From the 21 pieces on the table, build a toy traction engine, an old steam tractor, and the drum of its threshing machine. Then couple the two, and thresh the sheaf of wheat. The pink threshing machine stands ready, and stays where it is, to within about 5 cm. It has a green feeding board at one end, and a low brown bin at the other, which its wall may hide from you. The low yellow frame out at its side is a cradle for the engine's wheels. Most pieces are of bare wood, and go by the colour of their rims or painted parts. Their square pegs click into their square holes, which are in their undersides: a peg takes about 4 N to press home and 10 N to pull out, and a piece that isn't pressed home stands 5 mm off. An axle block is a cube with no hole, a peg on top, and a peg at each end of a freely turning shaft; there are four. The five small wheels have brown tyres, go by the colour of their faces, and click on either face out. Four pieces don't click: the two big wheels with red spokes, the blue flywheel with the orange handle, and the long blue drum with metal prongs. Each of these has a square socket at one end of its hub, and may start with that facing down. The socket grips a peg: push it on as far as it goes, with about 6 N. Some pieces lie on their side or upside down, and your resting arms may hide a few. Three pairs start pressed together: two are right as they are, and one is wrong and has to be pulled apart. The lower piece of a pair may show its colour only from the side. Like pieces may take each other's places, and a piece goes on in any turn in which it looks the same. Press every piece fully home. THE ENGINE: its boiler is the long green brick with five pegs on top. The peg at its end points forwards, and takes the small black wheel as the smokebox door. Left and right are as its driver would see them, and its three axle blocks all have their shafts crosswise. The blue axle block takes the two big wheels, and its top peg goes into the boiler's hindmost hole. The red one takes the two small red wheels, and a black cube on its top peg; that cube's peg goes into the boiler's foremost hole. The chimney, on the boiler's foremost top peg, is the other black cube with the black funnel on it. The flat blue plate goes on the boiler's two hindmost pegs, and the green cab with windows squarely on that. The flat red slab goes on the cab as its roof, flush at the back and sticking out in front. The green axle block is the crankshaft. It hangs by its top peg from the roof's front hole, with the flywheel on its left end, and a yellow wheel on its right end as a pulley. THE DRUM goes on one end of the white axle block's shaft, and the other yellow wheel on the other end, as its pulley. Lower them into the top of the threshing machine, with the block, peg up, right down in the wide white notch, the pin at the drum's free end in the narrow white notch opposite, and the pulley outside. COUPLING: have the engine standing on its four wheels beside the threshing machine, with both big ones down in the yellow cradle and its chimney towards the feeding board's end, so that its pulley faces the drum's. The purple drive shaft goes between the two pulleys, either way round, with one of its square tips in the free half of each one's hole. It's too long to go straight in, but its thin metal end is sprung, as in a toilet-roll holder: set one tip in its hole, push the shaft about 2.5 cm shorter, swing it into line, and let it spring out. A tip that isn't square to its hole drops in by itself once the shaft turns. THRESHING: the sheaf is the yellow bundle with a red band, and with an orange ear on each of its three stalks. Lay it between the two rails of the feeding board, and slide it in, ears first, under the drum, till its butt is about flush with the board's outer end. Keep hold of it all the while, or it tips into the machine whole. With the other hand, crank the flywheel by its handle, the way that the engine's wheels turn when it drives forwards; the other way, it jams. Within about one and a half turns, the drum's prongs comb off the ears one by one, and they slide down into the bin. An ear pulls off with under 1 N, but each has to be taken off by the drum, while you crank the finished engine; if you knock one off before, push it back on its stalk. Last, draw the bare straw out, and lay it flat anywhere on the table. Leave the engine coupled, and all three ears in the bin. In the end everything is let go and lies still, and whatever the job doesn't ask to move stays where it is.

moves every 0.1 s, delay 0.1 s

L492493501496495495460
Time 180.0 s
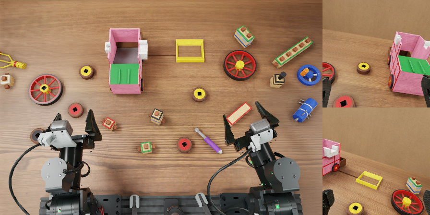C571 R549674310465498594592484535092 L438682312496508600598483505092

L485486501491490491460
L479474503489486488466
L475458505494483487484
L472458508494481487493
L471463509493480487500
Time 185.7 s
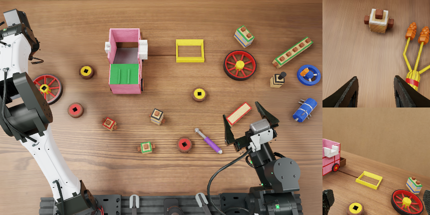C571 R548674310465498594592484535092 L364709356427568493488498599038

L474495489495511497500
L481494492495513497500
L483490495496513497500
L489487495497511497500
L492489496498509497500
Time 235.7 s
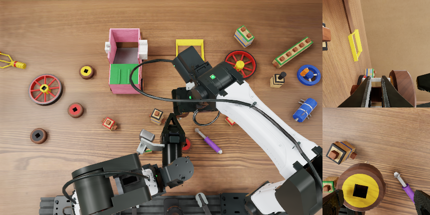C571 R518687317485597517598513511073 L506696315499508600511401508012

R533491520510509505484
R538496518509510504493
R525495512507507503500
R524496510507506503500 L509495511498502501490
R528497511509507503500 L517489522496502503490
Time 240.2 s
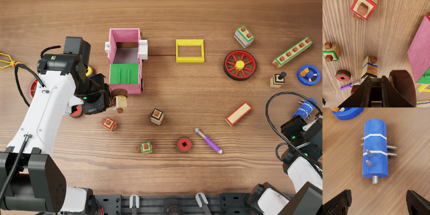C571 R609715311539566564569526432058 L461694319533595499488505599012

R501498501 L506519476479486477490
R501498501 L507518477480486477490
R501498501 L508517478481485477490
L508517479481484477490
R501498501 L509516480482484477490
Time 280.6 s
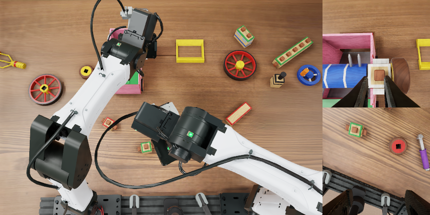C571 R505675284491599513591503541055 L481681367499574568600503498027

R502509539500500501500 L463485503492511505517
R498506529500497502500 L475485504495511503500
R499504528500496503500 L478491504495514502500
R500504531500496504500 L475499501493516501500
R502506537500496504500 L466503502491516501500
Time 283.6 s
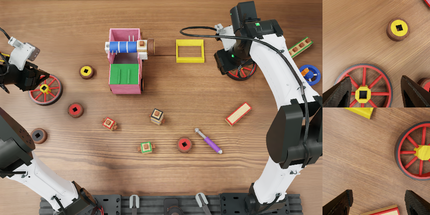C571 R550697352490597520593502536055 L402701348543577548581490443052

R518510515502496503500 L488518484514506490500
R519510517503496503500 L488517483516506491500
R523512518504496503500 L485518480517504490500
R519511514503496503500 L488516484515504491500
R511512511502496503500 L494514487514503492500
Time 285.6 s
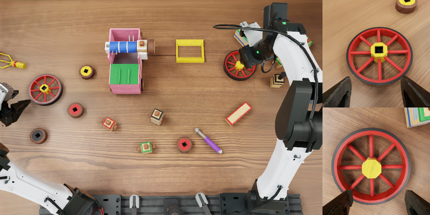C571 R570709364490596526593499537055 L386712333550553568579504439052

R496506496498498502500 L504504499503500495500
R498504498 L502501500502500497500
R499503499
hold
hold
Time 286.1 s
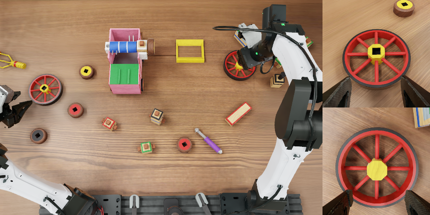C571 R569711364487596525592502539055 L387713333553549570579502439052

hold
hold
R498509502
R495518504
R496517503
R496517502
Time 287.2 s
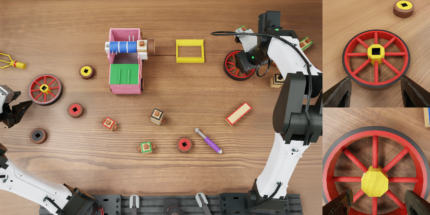C571 R569720365487596524592502539055 L387713333553548570579501439052

R494507503
R494507503
R493507503
R493507503
R493506502
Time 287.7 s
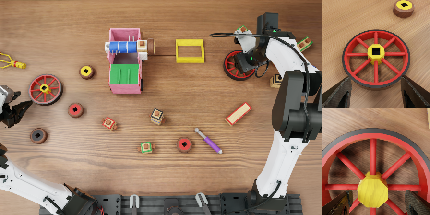C571 R569723366487596524592502539055 L387713333553548570579501439052

R494503502
R494501502
R494499502
R495499502
R495499502
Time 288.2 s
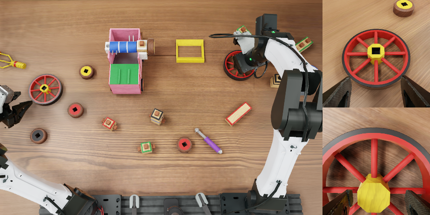C571 R569724366487596524592503539055 L387713333553549570579501439052

R496499502
R498499501
hold
hold
R500499501501501500460
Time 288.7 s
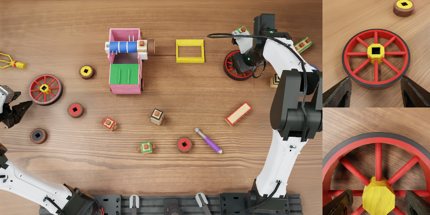C571 R567724366487596524592503539055 L387713333553549570579501439052

R500499501501501500460
R500500500500500500465
R500500499500500500473
R500500499500500500473
R500500499500500500473
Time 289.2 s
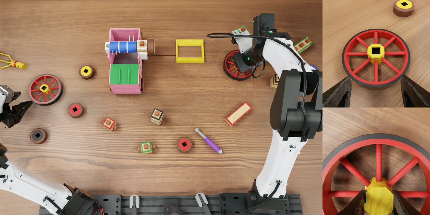C571 R567724367487596525592503538027 L387713333553549570579501439052

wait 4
R500491499
R500483500
R487476496500497500490
R475468494501494500490
R474467498503493500490
R470465498506492501490
R469466495506491501490
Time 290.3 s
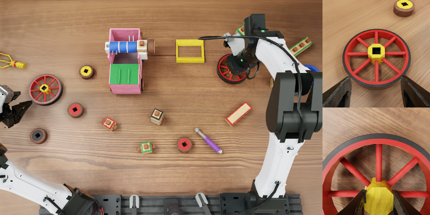C571 R560722363486597519590504544027 L387713333553549570579502439052

R465469491505490501490
R461473488505489501490
R462476485504488501490
R464477484504488501490
R465478484505488502490
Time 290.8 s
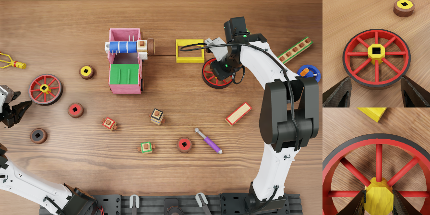C571 R545719356484597517583504556027 L387713333553549570579502439052

R465479483505488502490
R464480483506488502490
R465482482506487503490
R466484480505487503490
R468486480505487503490
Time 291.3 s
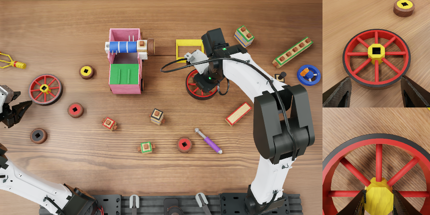C571 R531719345481597514573504568027 L387713333553549570579502439052

R477484490505491503490
R481488492505492503490
R484491494505493503490
R484494492504493503490
R485493494504494503490
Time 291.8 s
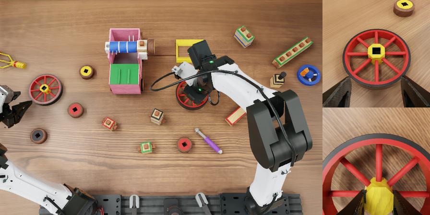C571 R523722337480597512565504576028 L387713333553549570579502439052

R489492500504496504490
R493492504504497504490
R494492506504498504490
R495495506504498503490
R495497505503498503490
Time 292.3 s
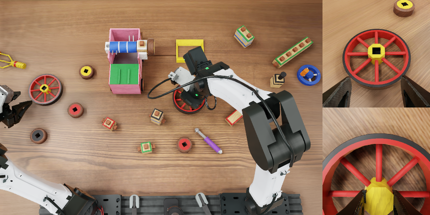C571 R521724335479597513563503578028 L387713333553549570579502439052

R496499503502498502490
R496501503502498502490
R496501502501498502490
R497502502
R497502502
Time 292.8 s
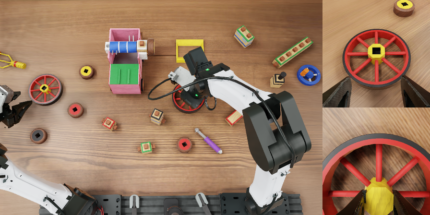C571 R520724336478596515563502578028 L387713333553549570579502439052

R497502502
R497502501
R497502501
R497502501
R497502501
R497502501
R497502501
R497502501
R497502501
R497502501
R497502501
R497502501
R499501501500499501490
R501500500500500500490
R501500500500500500523
R501500500500500500523
R500500500500500500519
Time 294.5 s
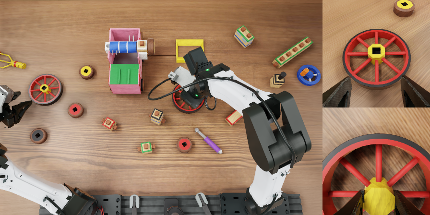C571 R520724336478596515563502578039 L387713333553549570579502439052

hold
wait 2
R501494500 L510500503492500501500
R502488499 L519499505484499502500
R502480499 L525500505478497504500
R502472502 L530497505476496506500
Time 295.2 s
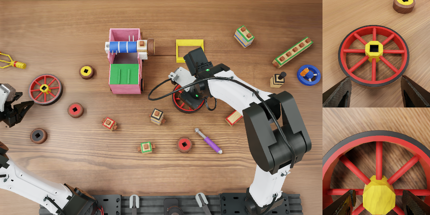C571 R521724335479597513563503578049 L389714334552555565580496440052

R500457506504500503500 L527499501475492507500
R499444510506500504500 L524504497474488508500
R496449516508500505500 L521507495475485509500
R494461518509500505500 L519507494476483511500
R495475515507500504500 L515506494479480512500
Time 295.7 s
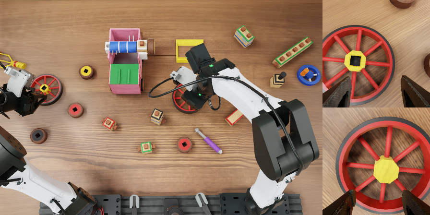C571 R522716332481598510563504578049 L398715336541576551585489448052

R497480512505500503500 L513506494481479513500
R497480512505500503500 L510505493484477514500
R497480512505500503500 L508504493486475515500
R497482511505500503500 L506503493489474515500
R499487507504500503500 L503501494492473515500
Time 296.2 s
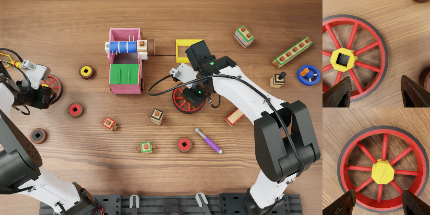C571 R521713333480597512563503578049 L404717337517590541596496471052

R500493504 L501500493496472515500
R501498502 L501499493499471515500
L501497493501471515500
L500496493503471514500
L499495493506472513500
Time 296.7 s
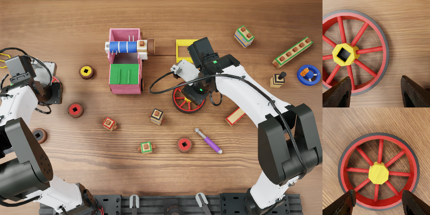C571 R521710335478596515563503578049 L406717339489591541599512500052

L498494492509472513500
L498493491511473512500
L498492490512473511500
L498492490513473510500
L498491490515474510500
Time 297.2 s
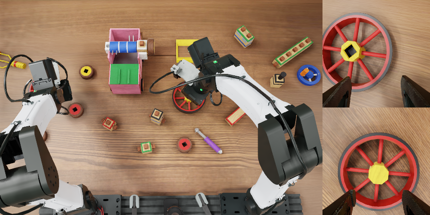C571 R521710335477596515563503578049 L408716340466582546593522531052

L498491488517475509500
L497491487518476508500
L497492486518476507500
L497493485518477506500
L496494484519478505500
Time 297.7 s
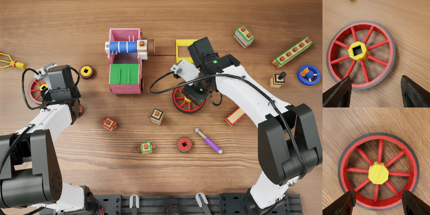C571 R521710335477596515563503578049 L408714341447567552580517558052

L494495483520478505500
L489500486515482504500
L486506487509486504500
L486511488503490503500
L489512488501492503500
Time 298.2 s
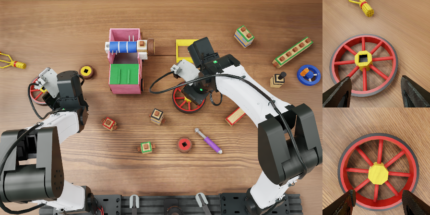C571 R521710335477596515563503578049 L407712342436553556567503574052

L488509488501493503500
L487509488501493503500
L487509488500494503500
L488510488500494503500
L491508487499495503500
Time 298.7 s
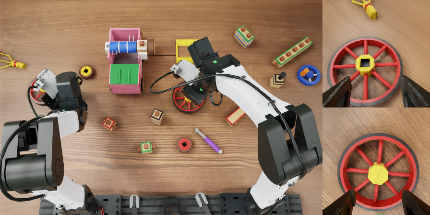C571 R521710335477596515563503578049 L404714343434549556564499577052

L494507486497495503500
L495505486497496503500
L495504486498496503500
L496505487498496502500
L496505486497496502500
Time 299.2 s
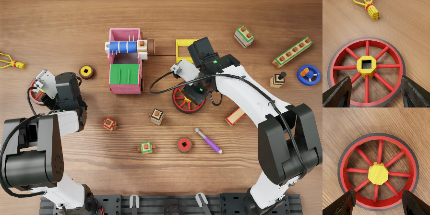C571 R521710335477596515563503578049 L403715343433549556563499577052

L496503489498497502500
L497501493499498502500
L498500496
L499498500
hold
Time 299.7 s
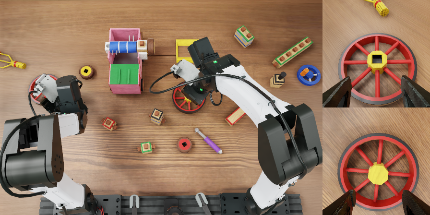C571 R521710335477596515563503578049 L402716340430549552561502579052

hold
hold
L494503506
L487507511
L489508510
L491506516500503500500
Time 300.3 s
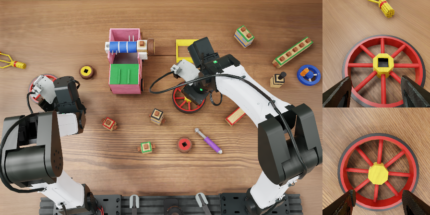C571 R521710335477596515563503578049 L398718339428548550558503581052

L493501523502505500500
L493501522502505499500
L495502519501505499500
L496501519501504499500
L496500519501504499500
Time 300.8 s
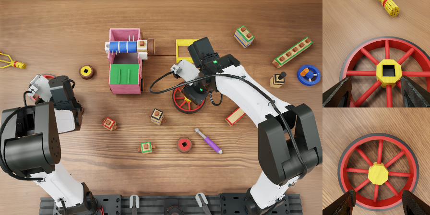C571 R521710335477596515563503578049 L394721341428549550558503581052

L497499518502504500500
L497499517502504500500
L497501517501504500500
L496501517501504499500
L498499516501504499500
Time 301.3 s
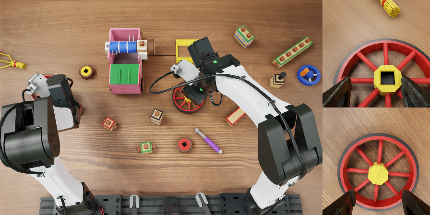C571 R521710335477596515563503578049 L392723343428548550559503581052

L500497514501504499500
L502497513501504499500
L502498513501504500500
L502498513501504500500
L502498513501504499500
L502498510501503499500
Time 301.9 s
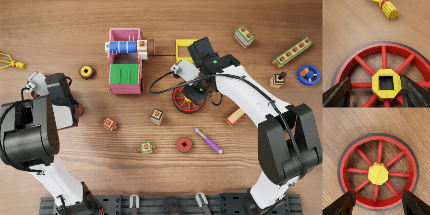C571 R521710335477596515563503578049 L392723345429548551559502580052

L501499506
L501500502
hold
hold
hold
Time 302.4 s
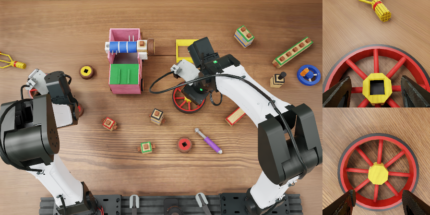C571 R521710335477596515563503578049 L392722347431548553561501579052

L499500500500500500460
L499499500500500500460
L499499500500500500469
L499499500500500500473
L500499500500500500473
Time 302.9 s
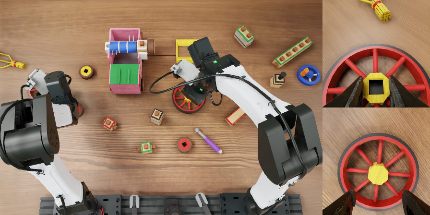C571 R521710335477596515563503578049 L392722347431549553562501579028

L500499500500500500473
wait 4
R488496505505496505500 L500490501
R476492510510492510500 L501481502
R471491508512489512500 L502467507501501499490
R473493501510488512500 L503455514503502498490
R477495494507488509500 L503451520506502498490
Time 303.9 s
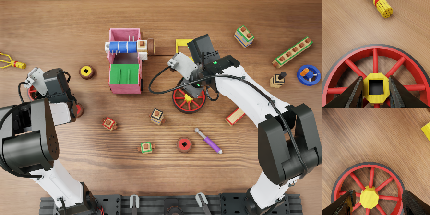C571 R516708343467590527559498581049 L393720346432554550562506578027

R477494492507488509500 L507447523508502495490
R476493492508488509500 L511450522506503491490
R476493492508488509500 L515448523506504489490
R473491492510487510500 L521445523507504485490
R471490492511485511500 L527446520506505482490
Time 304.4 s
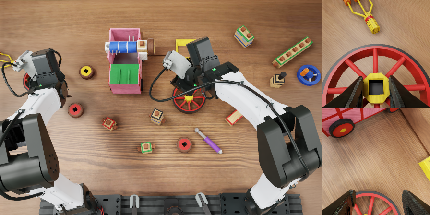C571 R507705347452580536550492586049 L395706351440563548565504576027

R477493489507488507500 L522457517508503485490
R477493487508487507500 L526462514508503484490
R474492488512486509500 L532468507504503480490
R472491486514484510500 L538469503502502477490
R472492482514483510500 L540465504504501476490
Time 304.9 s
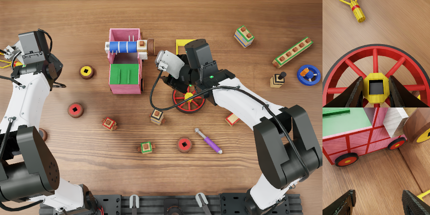C571 R498700350437565542540480590049 L403696351458579545567494574028

R472492479514483509500 L541469501503500476490
R473493477514483509500 L542474498502499475490
R475495474514483508500 L543479495501498475490
R477498473513483507500 L543481494500497475490
R478502470513483506500 L543483493498496476490
